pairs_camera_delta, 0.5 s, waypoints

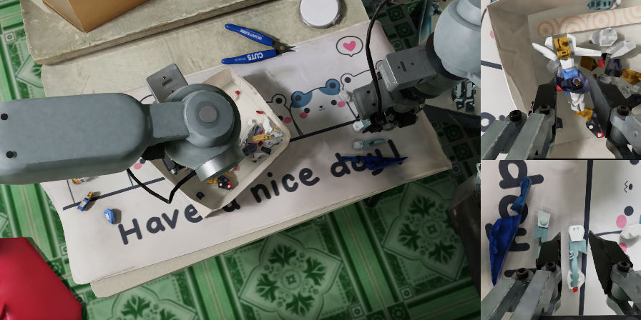R 203 -61 1016, -28 31 91, -34 -92 21, 24. L -81 -4 987, -11 13 99, 86 -48 16, 28. Camera 980, 0 -30 -95

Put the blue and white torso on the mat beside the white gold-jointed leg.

R: position x=+0 y=-21 z=-55 rotation rx=+0.5 ry=-0.2 rz=+0.3 grip=+1 | L: position x=-16 y=-10 z=-51 rotation rx=+0.4 ry=+0.2 rz=-0.2 grip=-28
